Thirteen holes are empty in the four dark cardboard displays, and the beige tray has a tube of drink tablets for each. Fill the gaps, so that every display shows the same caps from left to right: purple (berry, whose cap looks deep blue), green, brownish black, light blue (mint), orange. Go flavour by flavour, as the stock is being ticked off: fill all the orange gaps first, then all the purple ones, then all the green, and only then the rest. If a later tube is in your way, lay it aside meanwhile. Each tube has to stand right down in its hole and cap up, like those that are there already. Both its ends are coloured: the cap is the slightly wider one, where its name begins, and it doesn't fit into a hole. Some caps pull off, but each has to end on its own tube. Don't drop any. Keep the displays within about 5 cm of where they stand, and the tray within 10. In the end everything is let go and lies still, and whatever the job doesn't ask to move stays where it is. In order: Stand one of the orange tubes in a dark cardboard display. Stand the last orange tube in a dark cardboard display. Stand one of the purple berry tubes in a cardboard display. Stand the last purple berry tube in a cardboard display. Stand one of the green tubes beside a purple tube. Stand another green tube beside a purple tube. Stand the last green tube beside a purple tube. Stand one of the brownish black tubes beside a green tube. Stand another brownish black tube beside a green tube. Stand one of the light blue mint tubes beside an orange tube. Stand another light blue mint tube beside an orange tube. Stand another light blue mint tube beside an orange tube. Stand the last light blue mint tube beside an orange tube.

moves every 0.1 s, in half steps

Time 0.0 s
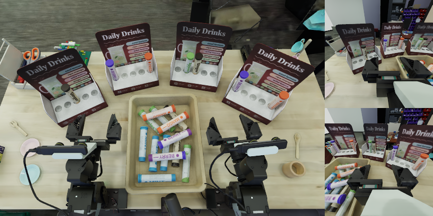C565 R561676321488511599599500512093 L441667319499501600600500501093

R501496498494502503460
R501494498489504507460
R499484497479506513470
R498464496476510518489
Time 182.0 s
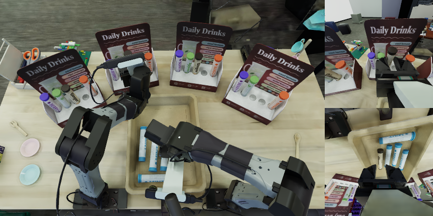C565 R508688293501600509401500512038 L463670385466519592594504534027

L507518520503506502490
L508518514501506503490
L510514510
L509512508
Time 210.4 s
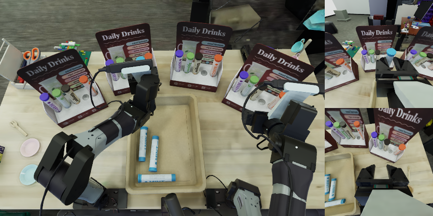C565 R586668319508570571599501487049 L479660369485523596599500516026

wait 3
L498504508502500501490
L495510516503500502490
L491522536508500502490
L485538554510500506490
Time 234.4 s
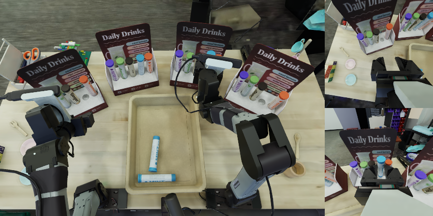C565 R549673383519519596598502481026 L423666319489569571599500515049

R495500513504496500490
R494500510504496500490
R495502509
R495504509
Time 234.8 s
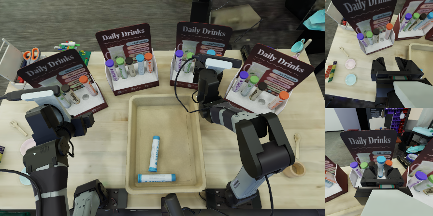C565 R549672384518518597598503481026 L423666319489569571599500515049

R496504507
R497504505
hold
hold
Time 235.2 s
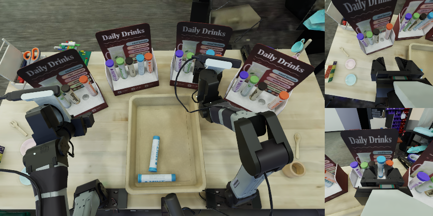C565 R549673385517517597598503482026 L423666319489569571599500515049

hold
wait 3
R504504500
R506506501
R504510500497500501490
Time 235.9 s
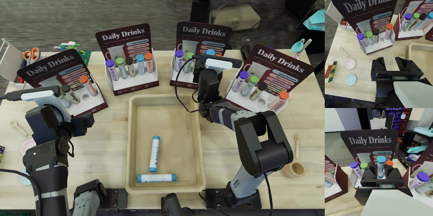C565 R549673385517517597598503482026 L423666319489569571599500515049

R502514501
R500516500496500500490
R498518499
R498520499494500499490
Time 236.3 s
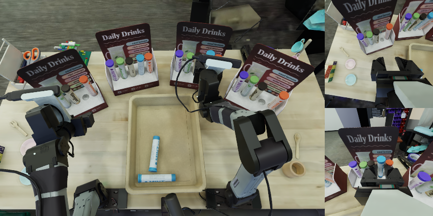C565 R549675385517518597598503482026 L423666319489569571599500515049

R500520500
R499524502494500499490
R499528502494500499490
R499524502494500499490
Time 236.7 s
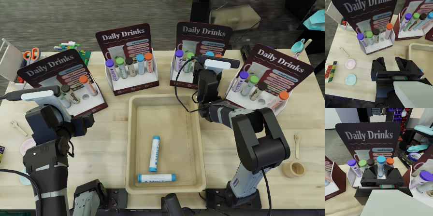C565 R549678386517520596598502482026 L423666319489569571599500515049

R499520502
R499518502496500500490
R498518503
R499520502496500500490
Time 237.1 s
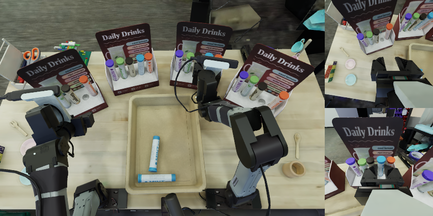C565 R549680386517522596598501482026 L423666319489569571599500515049

R499518502
R500512500
R500506500
hold
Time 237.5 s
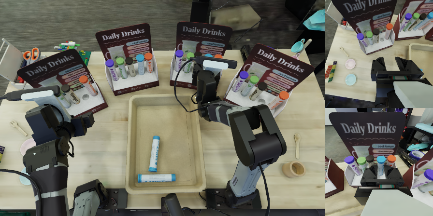C565 R549682386517523596598500482026 L423666319489569571599500515049

hold
hold
R500502500498500499514
R500502500498500499514
R500502500498500499511
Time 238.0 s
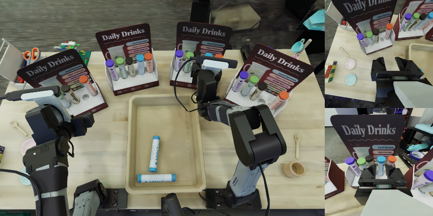C565 R549681387517522596598501482038 L423666319489569571599500515049

R500508496
R501514494
R501514494
R500510479496502500500
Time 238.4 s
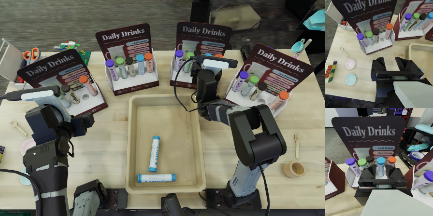C565 R549680387517521596598501482038 L423666319489569571599500515049

R500508463
R499508446
R499498437
R488480428503504502505
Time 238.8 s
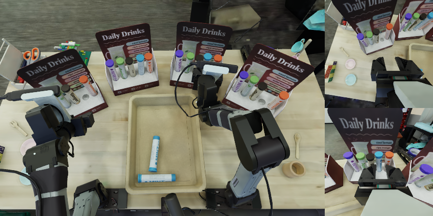C565 R550683380518525595598499482039 L423666319489569571599500515049

R483474421507502504505
R475478423500494496500
R469480434495486488500
R463478453492478477500
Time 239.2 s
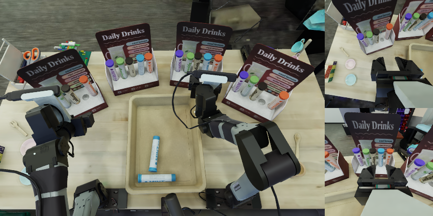C565 R545679371514524596599497486042 L423666319489569571599500515049

R458486462488472468500
R451500458484466463500
R446508450480462458500
R444510445481460457500
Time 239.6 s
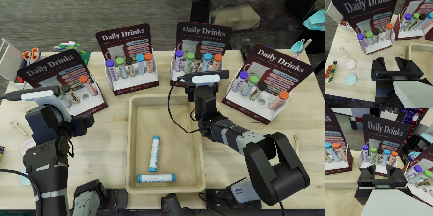C565 R539675367504526596598481501042 L423666319489569571599500515049

R444510445481460457500
R447514444480458454500
R449520445480458454500
R449518445480456454500
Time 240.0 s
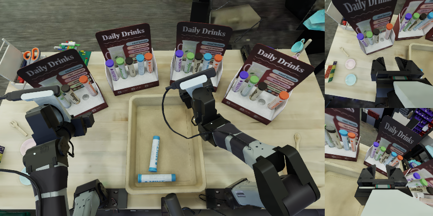C565 R532674361491533594591463521042 L423666319489569571599500515049

R449516445482456455500
R449510445484456456500
R448502447486456457500
R449496448489456459500
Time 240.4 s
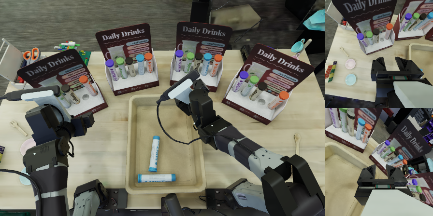C565 R526675356481543588575448541042 L423666319489569571599500515049

R450496446488454461500
R454500443488454461500
R454500443486454460500
R454502439489454459500
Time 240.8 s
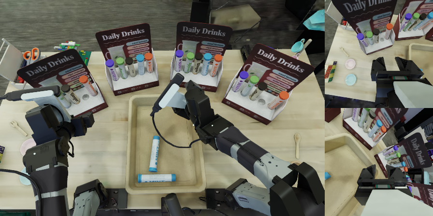C565 R519673351472551581555439558042 L423666319489569571599500515049

R457502438489452459500
R462504434488452461500
R465502436488452461500
R466500434488452461500
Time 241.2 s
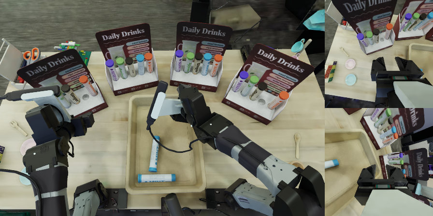C565 R513672345466561572529434570042 L423666319489569571599500515049

R466502432490452462500
R469504429488452461500
R473508427488452461500
R478510427486452460500
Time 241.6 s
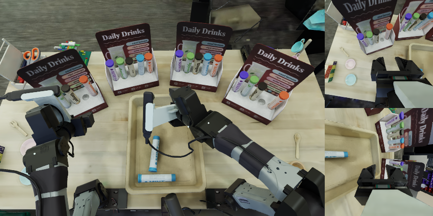C565 R506670338462569562502433575042 L423666319489569571599500515049

R479516428486452460500
R482522427485450459500
R484526424483450458500
R487528423483450458500
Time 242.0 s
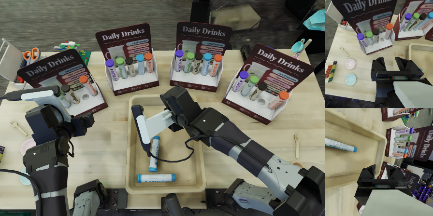C565 R501669332462577551474438574042 L423666319489569571599500515049

R488524421483450458500
R490524421484450460500
R493524420482450459500
R498526420483450458500
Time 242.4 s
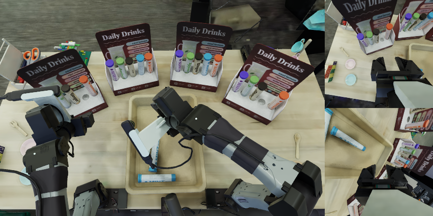C565 R496670324465585540449447567042 L423666319489569571599500515049

R499524421483450458500
R502526420483450458500
R507526421483450458500
R509526420483450458500
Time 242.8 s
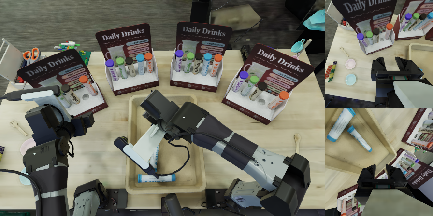C565 R491671317472591530427459555042 L423666319489569571599500515049

R512524419483450458500
R514524420483450458500
R516526421482450455500
R519530423482452455500
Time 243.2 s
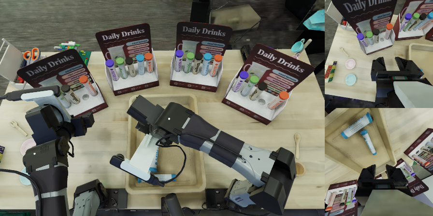C565 R486673309480596521411473537042 L423666319489569571599500515049

R523532423482452455500
R529532426484454456500
R531528430486454457500
R530534444489464463500
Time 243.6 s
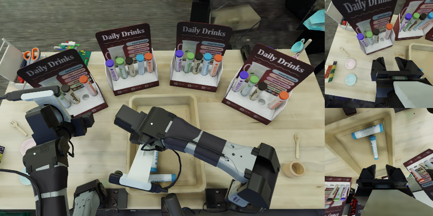C565 R483677301490599513402487517042 L423666319489569571599500515049

R530538455490474469500
R532538465492484474500
R532538468492488477500
R534536469492490477500
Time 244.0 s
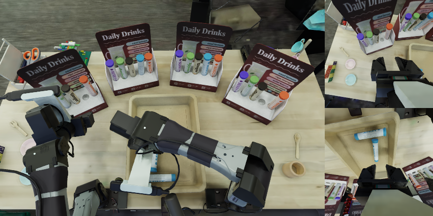C565 R482680298493599512401492510042 L423666319489569571599500515049

R532536472493492480500
R531536474492494482500
R532536477494496483500
R532536477494496483500
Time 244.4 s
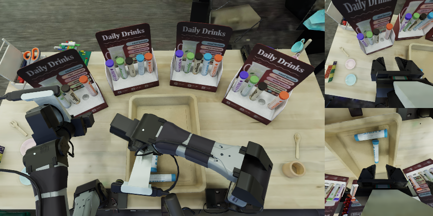C565 R482683298494599512401493509042 L423666319489569571599500515049

R530534476494496483500
R530528476494496483500
R532524477494496483500
R534520478494496483500
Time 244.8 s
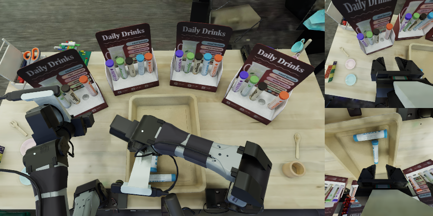C565 R481684298494599512401493509042 L423666319489569571599500515049

R536520477494498483500
R536520477494496483500
R537520475492496482500
R534516478493498484500
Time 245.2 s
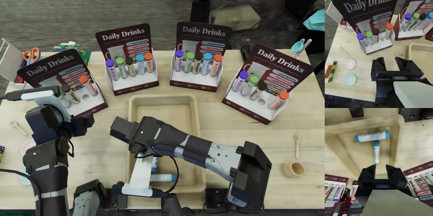C565 R483686296497599511400496508042 L423666319489569571599500515049

R528510484495498488500
R519506490496498491500
R512502495
R504498498
